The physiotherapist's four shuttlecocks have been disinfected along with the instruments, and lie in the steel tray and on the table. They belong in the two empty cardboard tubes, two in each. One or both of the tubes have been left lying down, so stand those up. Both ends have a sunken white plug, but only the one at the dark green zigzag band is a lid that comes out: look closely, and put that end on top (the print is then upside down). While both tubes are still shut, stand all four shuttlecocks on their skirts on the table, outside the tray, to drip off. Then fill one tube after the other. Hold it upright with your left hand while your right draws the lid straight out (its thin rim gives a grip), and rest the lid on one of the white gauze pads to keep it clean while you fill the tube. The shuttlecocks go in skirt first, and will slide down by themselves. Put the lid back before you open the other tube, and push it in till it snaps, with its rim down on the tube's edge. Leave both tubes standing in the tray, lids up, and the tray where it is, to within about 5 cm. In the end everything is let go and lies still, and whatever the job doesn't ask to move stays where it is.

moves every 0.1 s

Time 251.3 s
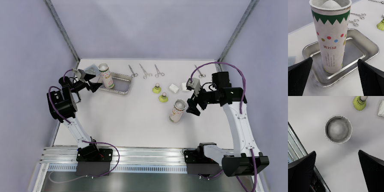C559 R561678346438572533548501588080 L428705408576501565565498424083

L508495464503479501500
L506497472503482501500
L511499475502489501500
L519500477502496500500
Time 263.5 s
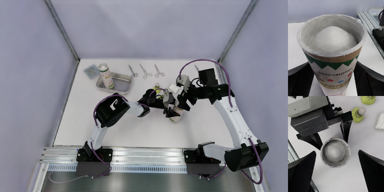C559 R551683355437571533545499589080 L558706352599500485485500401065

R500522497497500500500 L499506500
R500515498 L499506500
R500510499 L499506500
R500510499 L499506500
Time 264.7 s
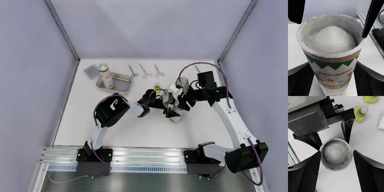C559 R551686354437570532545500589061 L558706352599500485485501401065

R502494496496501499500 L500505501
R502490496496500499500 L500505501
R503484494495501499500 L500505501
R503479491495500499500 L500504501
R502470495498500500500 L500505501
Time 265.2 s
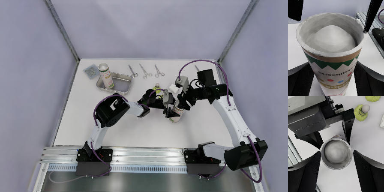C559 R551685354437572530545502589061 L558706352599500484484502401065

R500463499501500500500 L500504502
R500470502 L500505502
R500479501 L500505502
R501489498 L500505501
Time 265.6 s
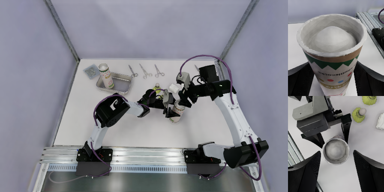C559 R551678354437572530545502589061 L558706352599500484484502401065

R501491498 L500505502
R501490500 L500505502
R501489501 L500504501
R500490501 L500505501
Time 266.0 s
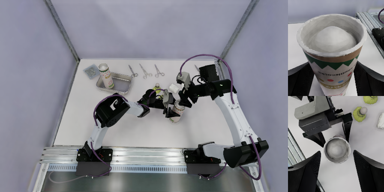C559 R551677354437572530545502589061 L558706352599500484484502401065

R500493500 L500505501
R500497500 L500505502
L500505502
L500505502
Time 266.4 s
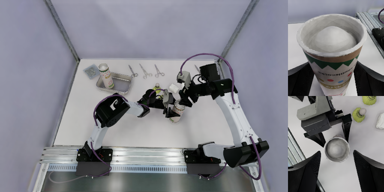C559 R551676354437572530545502589061 L558706352599500484484502401065

L500505502
L500505501
L500505502
R500504501501500500523 L500505502
R500508501502500500523 L500504501
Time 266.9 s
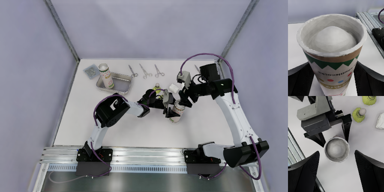C559 R551675354437572530545502589074 L558706352599500484484502401065

R500512501502500500518 L500505502
R500516501 L500505502
R500518501503500500500 L500505502
R499518502505500500500 L500505501
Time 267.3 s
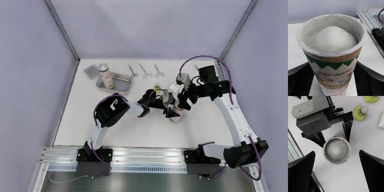C559 R551679354437572529545503589083 L558706352599500484484502401065

R499517503505501501500 L500505502
R499515504505501501500 L500505502
R499511504504501500500 L500505502
R500511503503501500500 L500504502
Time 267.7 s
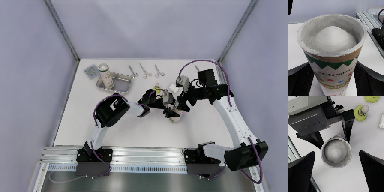C559 R551684354437571531545501589083 L558706352599500484484502401065

R500511501 L500505501
R501513499501501500500 L500505502
R501513497 L500505502
R501510498 L500505502
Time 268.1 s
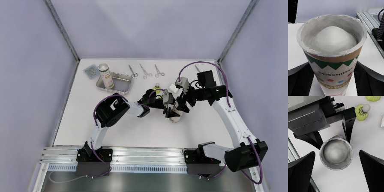C559 R551686354437572530545502589083 L558706352599500484484502401065

R500507499 L500505502
R500504500 L500505502
R500504500 L500505502
R500505499 L500505502
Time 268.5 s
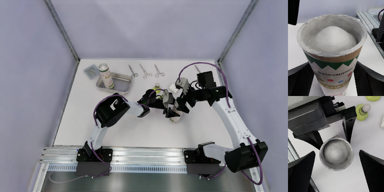C559 R551687354437571531545501589083 L558706352599500484484502401065

R500505499501500500471 L500505502
R500503499500500499471 L500505502
R500501501500500499478 L500505502
R500501501500500500490 L500505502
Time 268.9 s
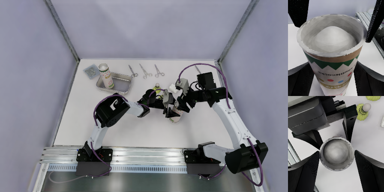C559 R551687353437571531545501589065 L558706352599500484484502401065

R500501501500500500490 L500505502
R500501501500500500490 L500505502
L500504502
L500505502
L500505502
L500505502
L500505502
L500505502
L500504502
L500505502
L500505502
L500505502
L500504502
L500504502
L500505502
R500498500 L500505502
R500495499 L500505502
R500492499 L500505502
R500489499 L500504502
R500486498499500499490 L500505502
R501483497 L500505502
R501478495498500499490 L500504502
R502473492497500500490 L500505501
R501464496500500501490 L500505501
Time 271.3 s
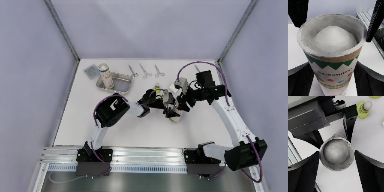C559 R552687353439574528545503589065 L558706351599500485485501401065

R500455499503500502490 L500505501
R498456500506500503490 L499505503
R497459500507500504490 L498508503
R497464500508500505490 L496512502498500504490
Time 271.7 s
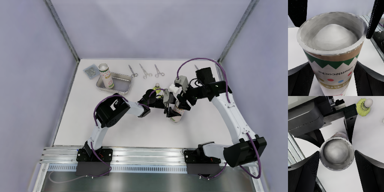C559 R552685353441576526545505589065 L559704352599497485485503401065

R497465500507501505490 L496514502497500504490
R497466501508500505490 L496514502497500504490
R497466500508500505490 L496514501497500504490
R497468501507500505490 L496515501496500505490
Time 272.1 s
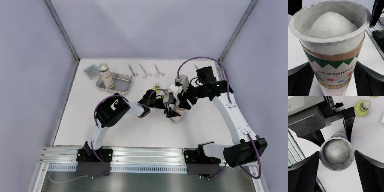C559 R552680354440574529545502589065 L559706351599499485485502401065

R496474500506500505490 L497512501496500504490
R498495496 L498503502
R500513497494500499490 L498503501
R501517499493500498490 L498503501
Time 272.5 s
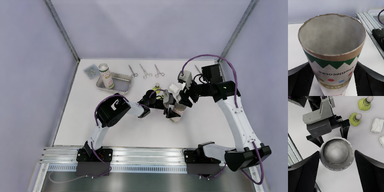C559 R551672354436568535545497589065 L558706351599499484484501401065

R502517499494500497490 L498503501
R502514498495500498490 L498503501
R502510497497500498490 L498503501
R502504498 L498503501
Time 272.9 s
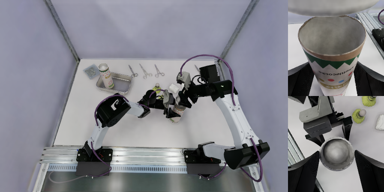C559 R551676354437571531545501589065 L558706351599499484484501401065

R502501499 L498503501
R501500500 L498503501
L498503501
L498503501
R506500505500502499490 L498503501
R511499510500504498490 L499503501
R521498521500508497490 L499503501
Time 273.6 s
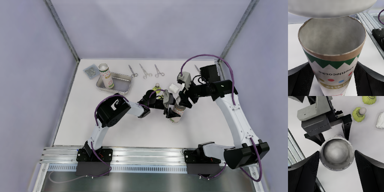C559 R552677354438572531547503588065 L558706351599499484484501401065

R529497531501512496490 L498503501
R524493528502510497490 L498503501
R522490533504512496490 L498503501
R520489537505514496490 L498503501
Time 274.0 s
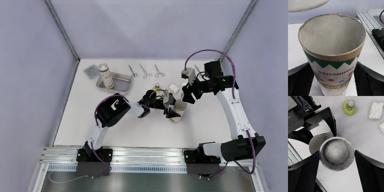C559 R558678360443574535555504583065 L558706351599499484484501401065

R521489541506516495490 L498503501
R521491549506519496490 L498503501
R520491554507520496490 L499503501
R517489555508520496490 L499503501
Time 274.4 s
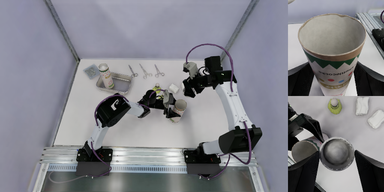C559 R564680372453578542567501574065 L558706351599499484484501401065

R517489558509520497490 L498503501
R516489559510520498490 L498503501
R516488562511520499490 L498503501
R513487550511516500490 L498503501
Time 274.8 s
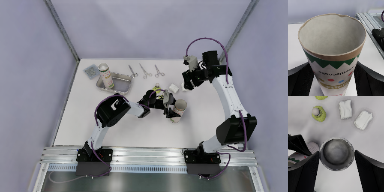C559 R566682383461578548577499564065 L558706351599499484484501401065

R513491549511516501490 L498503501
R512495549512516501490 L498503501
R513499556512517502490 L498503501
R511499548511514501490 L498503501
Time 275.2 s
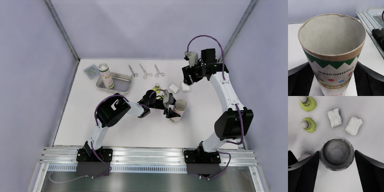C559 R569685395468576556585497553065 L558706351599499484484501401065

R512506545510515502490 L498503501
R512510542510515503490 L499503501
R513518544510516504490 L499503501
R512516536507513503490 L499503501
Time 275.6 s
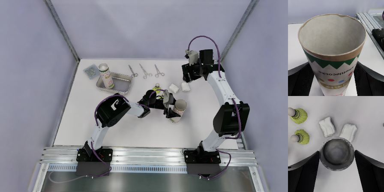C559 R570690402471573562589497545065 L558706351599499484484501401065

R513521534507514502490 L498503501
R513520533508515502490 L498503501
R515525535508516503490 L498503501
R513519532507514502490 L498503501
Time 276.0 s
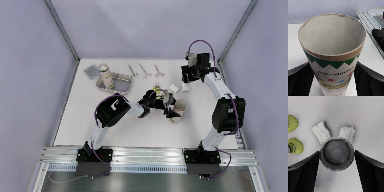C559 R572702409477573564594499535065 L558706351599499484484501401065

R514522531507513502490 L498503501
R513523530507513501490 L498503501
R513528530507513501490 L498503501
R511533528506511501490 L498503501
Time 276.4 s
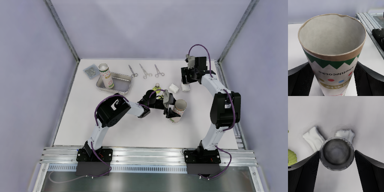C559 R574712413482573565596500526065 L558706351599499484484501401065

R510532524505508500490 L498503501
R508522521506506500490 L498503501
R507513517506505500490 L498503501
R507508514506505500490 L498503501
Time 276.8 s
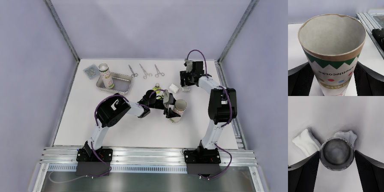C559 R575722415483575564597501524065 L558706351599499484484501401065

R507507511505504500490 L499503501
R507507511505504499490 L498503501
R507507511504504499490 L498503501
R507506511505504499490 L498503501
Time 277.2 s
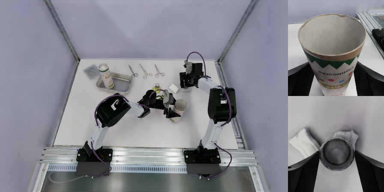C559 R575726415483575564597501524065 L558706351599499484484501401065

R506505512505504499490 L498503501
R506505510505504500490 L499503501
R506505510504504500490 L498503501
R506504509504504500490 L498503501
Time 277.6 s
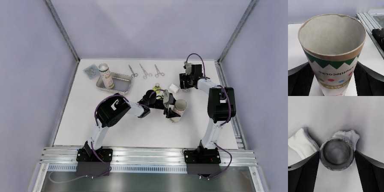C559 R575728415484575564597501523065 L558706351599499484484501401065

R506501510504504499490 L498503501
R507500509504504499490 L498503501
R507499509504503499490 L499503501
R506499509504503499490 L498503501
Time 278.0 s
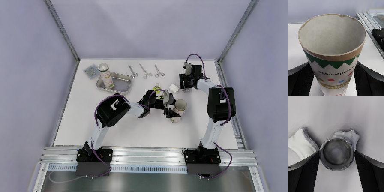C559 R575729415484575565597501523065 L558706351599499484484501401065

R506498509504503499490 L498503501
R506498509504503499490 L498503501
R506498508503503499520 L498503501
R505499506502503500520 L499503501
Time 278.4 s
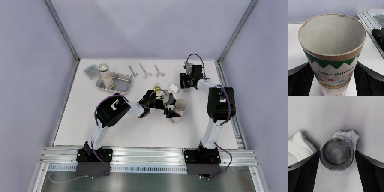C559 R576729416485573567598500522074 L558706351599499484484501401065

R503499503501502500517 L498503501
R501498502 L498503501
R499498501 L498503501
R499498501 L499503501
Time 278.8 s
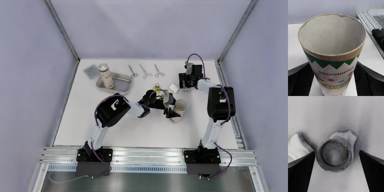C559 R577729417486573567598500520083 L558706351599499484484501401065

R499498500 L499503501
R499498500 L498503501
L498503501
R499498500 L498503501
R499499500 L498503501
L498503501
L498503501
L499503501
L498503501
L498503501
L498503501
L498503501
L498503501
L498503501
R497495499 L499503501
R494491498 L498503501
R494483497499500500500 L498503501
R496474496 L498503501
R490468497499497500500 L498503501
R485462498501493500500 L499503501
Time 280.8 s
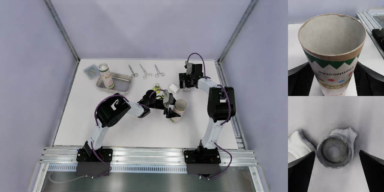C559 R577728415487575565598500519083 L558706351599499484484501401065

R473462495502487500500 L498503501
R464467489501483500500 L498503501
R454469487500478500490 L498503501
R449468487501476501490 L498503501
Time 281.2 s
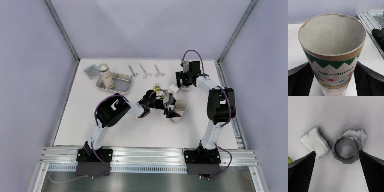C559 R570722414481576563596500528082 L558706351599499484484501401065

R455469490502479501492 L498503501
R455470490503479502489 L498503501
R454471490504478502490 L498503501
R455473492504479502493 L499503501
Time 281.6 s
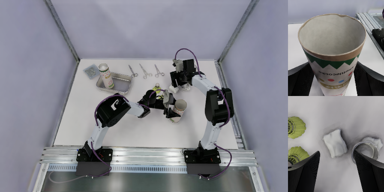C559 R556718411469575558588501547064 L558706351599499484484501401065

R451477491505478502489 L499503501
R450481491505479502490 L498503501
R453485490504480502492 L498503501
R457489491503482502492 L498503501
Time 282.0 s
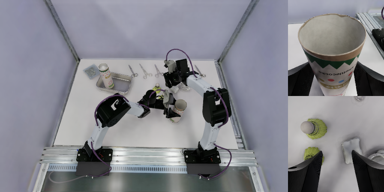C559 R543715409459574554579500561053 L558706351599499484484501401065

R464492493502484502493 L498503501
R470497494501487502495 L498503501
R475501494500488501500 L498503501
R477504494499489501500 L499503501
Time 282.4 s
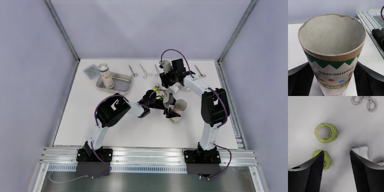C559 R537714408454572552574499567048 L558706351599499484484501401065

R481503496499491501500 L498503501
R482501496499492501500 L498503501
R483500496499493501500 L498503501
R482501496499493501500 L498503501
